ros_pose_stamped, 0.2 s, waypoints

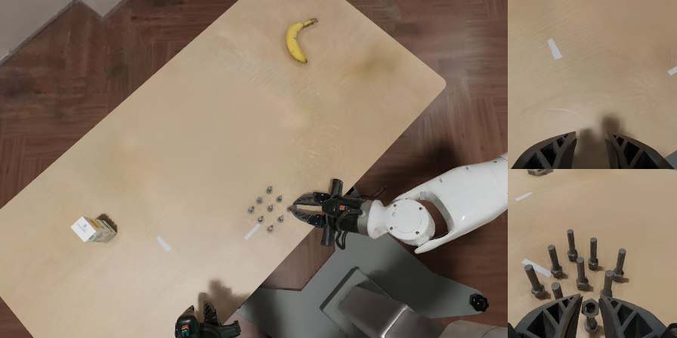R 418 0 62, 70 46 -55, 55 -83 0, 13. L 408 303 132, 46 -22 -86, -44 -90 0, 21. Camera 409 138 892, 17 -15 -97, -69 -73 -1
right_pose: {position: {x: 0.4180, y: 0.0003, z: 0.0624}, orientation: {x: -0.842, y: -0.255, z: -0.454, w: 0.136}}
right_gripper: {position: 0.0126}
left_pose: {position: {x: 0.4083, y: 0.3027, z: 0.1325}, orientation: {x: 0.940, y: -0.218, z: 0.255, w: 0.058}}
left_gripper: {position: 0.0211}

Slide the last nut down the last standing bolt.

right_pose: {position: {x: 0.4235, y: 0.0033, z: 0.0604}, orientation: {x: -0.844, y: -0.253, z: -0.452, w: 0.137}}
right_gripper: {position: 0.0059}
left_pose: {position: {x: 0.4086, y: 0.3020, z: 0.1319}, orientation: {x: 0.940, y: -0.217, z: 0.258, w: 0.057}}
left_gripper: {position: 0.0212}
